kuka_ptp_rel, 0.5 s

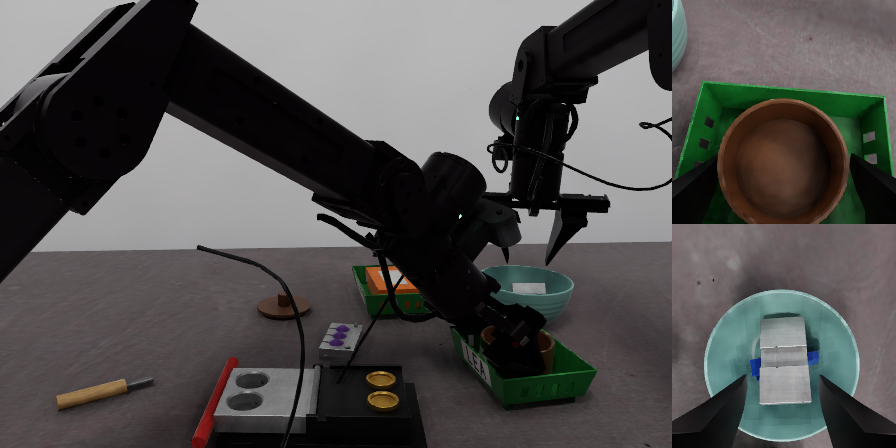R joints 3 123 110 -61 5 19, 478 -290 93, 24 -8 -97, -29 -96 0, 47. L joints -54 138 109 -21 15 18, 326 -216 39, 15 -67 -73, -97 -23 0, 83. Camera -224 4 307, 97 -7 -23, -7 -100 0

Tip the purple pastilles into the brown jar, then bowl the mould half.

R: PTP_REL {A1 5.91, A2 -1.78, A3 0.13, A4 -2.43, A5 1.46, A6 5.79}
L: PTP_REL {A1 1.51, A2 -12.44, A3 -10.86, A4 -1.79, A5 0.40, A6 0.58}
